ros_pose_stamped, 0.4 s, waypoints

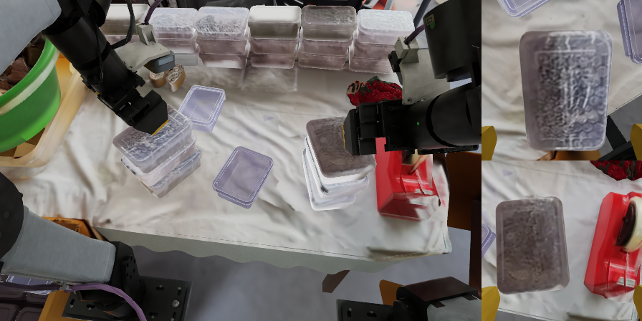R 228 -169 219, 56 10 -82, 17 -98 -1, 93. L 263 232 199, 18 -12 -98, -59 -80 -1, 92. Camera -85 -8 566, 57 12 -81, 12 -99 -5
right_pose: {position: {x: 0.2276, y: -0.1694, z: 0.2187}, orientation: {x: -0.950, y: -0.083, z: -0.299, w: 0.029}}
right_gripper: {position: 0.0928}
left_pose: {position: {x: 0.2634, y: 0.2320, z: 0.1989}, orientation: {x: 0.944, y: -0.311, z: 0.103, w: 0.029}}
left_gripper: {position: 0.0923}

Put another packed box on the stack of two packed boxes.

right_pose: {position: {x: 0.2276, y: -0.1695, z: 0.2187}, orientation: {x: -0.950, y: -0.082, z: -0.300, w: 0.029}}
right_gripper: {position: 0.0930}
left_pose: {position: {x: 0.2578, y: 0.2332, z: 0.2094}, orientation: {x: 0.943, y: -0.316, z: 0.096, w: 0.034}}
left_gripper: {position: 0.0930}
